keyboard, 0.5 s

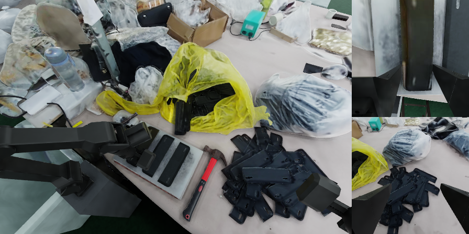R 353 391 51, 43 63 64, 83 0 -56, 86. L -156 641 225, 12 97 19, 88 -1 -48, 50. Camera 681, 0 85 52, 100 0 0

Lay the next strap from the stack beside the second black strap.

L> f3 k1 x5
